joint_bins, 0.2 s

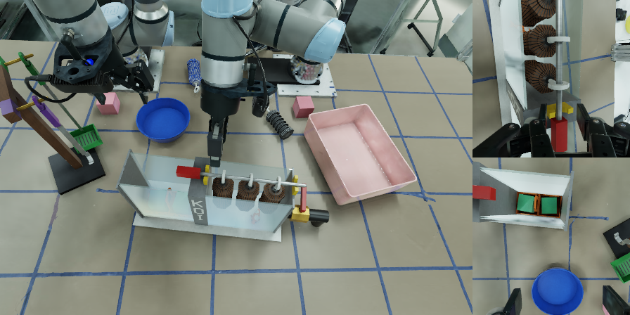R joints 93 -89 87 -86 -87 2, 485 -200 353, -5 5 -100, 1 -100 -5, 87. L joints -114 -105 -89 -52 98 -106, 590 1 303, 42 -5 -91, 90 -11 42, 37. Camera 874 6 796, -50 7 -87, 2 100 7

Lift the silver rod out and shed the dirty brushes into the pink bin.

128 128 128 128 128 128 254 128 128 128 128 128 128 107
